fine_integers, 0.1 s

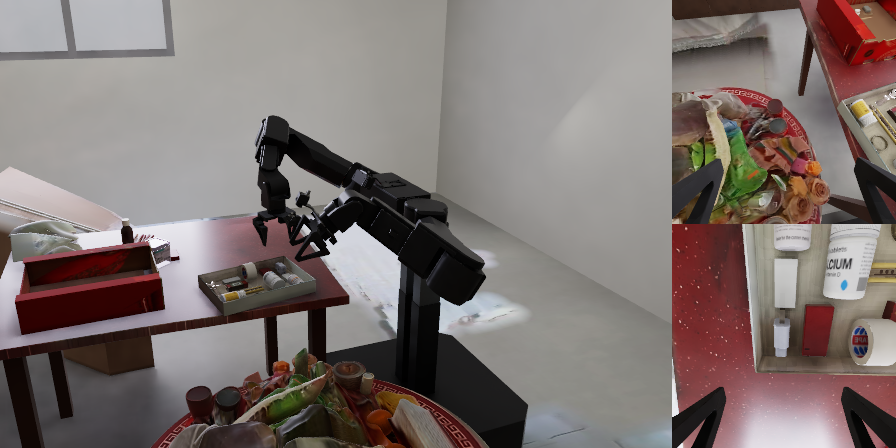R 454 -101 129, -1 -1 -100, 98 20 -1, 88. L 511 291 256, 78 -14 -61, -17 -98 0, 99. Base. Camera 901 1557 803, -34 -88 -34, -93 36 0
45404,-10062,12877,19910,24294,-139,8838,51143,29052,25640,27447,-2410,13460,9917,0,0,0

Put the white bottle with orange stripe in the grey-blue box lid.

45485,-10617,13045,19936,24318,-128,9017,51142,29049,25626,27449,-2434,13477,9920,0,0,2
